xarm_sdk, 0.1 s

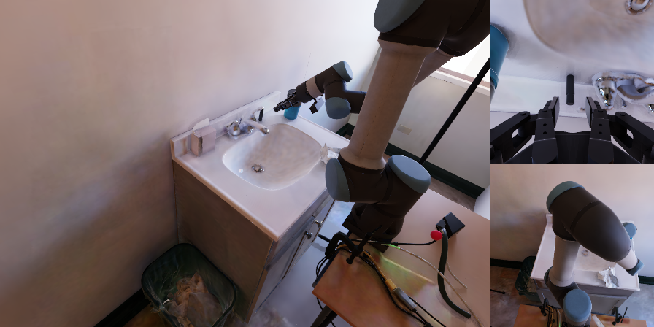R 524 -156 103, 67 15 -73, -22 98 0, 34. Camera 28 716 626, 44 -61 -65, -74 -66 12
arm.set_servo_cartesian([523.8, -156.0, 103.3, -179.9, 43.3, -167.2])
arm.set_gripper_position(338)

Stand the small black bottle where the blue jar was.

arm.set_servo_cartesian([557.7, -153.6, 65.8, -180.0, 49.5, -165.1])
